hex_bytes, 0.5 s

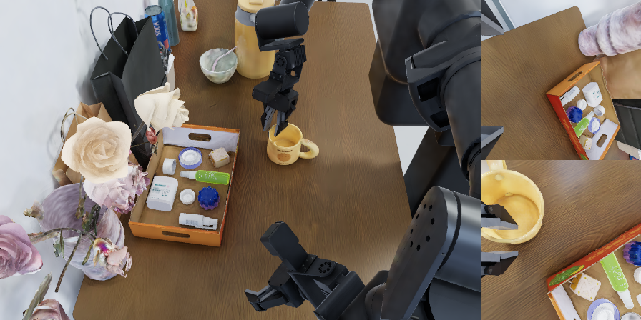R 80 876 795, -18 94 -28, -82 2 58, 29. L 35 799 338, -55 71 44, 62 0 78, 106. Camera 950, -1 79 61, 100 1 0

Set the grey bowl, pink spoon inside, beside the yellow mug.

736A4D5928A2689A28B8A80080080080080080002A
